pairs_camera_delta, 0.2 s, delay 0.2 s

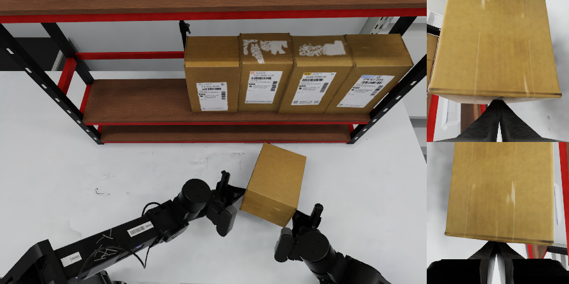R 217 186 675, -12 -44 89, 18 -89 -42, 0. L 79 137 702, 84 -15 53, -18 84 51, 0. Camera 795, -3 -45 -89

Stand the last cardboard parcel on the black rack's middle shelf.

R: position x=-21 y=-39 z=-54 rotation rx=+7.9 ry=-4.8 rz=-3.0 | L: position x=+24 y=-15 z=-71 rotation rx=+10.0 ry=+10.3 rz=+4.4
